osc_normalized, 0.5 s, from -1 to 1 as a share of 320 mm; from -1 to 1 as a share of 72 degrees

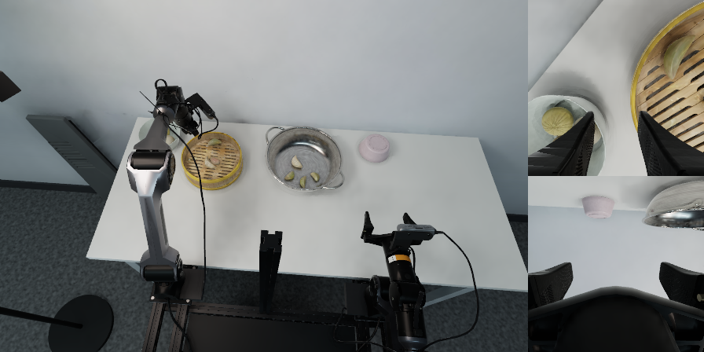R 186 -297 187, 97 1 -25, -3 100 -4, 99. L 505 342 128, 29 3 -96, -67 -70 -23, 36. Camera -188 26 981, 52 3 -86, 8 -100 1

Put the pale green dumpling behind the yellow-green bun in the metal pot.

[0.000, 0.000, 0.000, 0.000, 0.000, 0.000, -1.00, 0.002, -0.175, -0.075, 0.008, 0.032, -0.091, 0.39]
